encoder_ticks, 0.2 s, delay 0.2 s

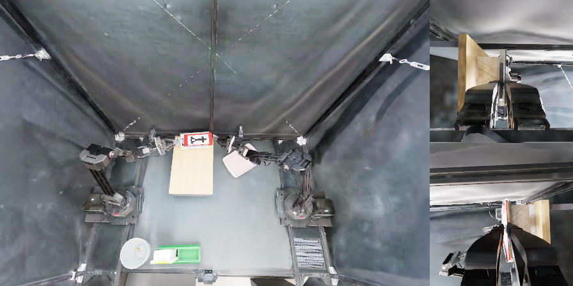R joints -44 26 28 -21 -56 103, 355 -17 146, 47 88 -1, -3 0 -100, 0. L joints 77 17 50 -121 75 70, 327 198 142, 33 -94 -2, 2 -2 100, 5. Camera -164 1 1135, 44 -2 -90, 1 -100 3
1543,2345,2364,1808,1408,3225,0,2920,2240,2622,670,2902,2850,5

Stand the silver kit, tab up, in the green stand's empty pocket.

1573,2364,2334,1823,1423,3213,0,2920,2240,2622,670,2902,2850,0
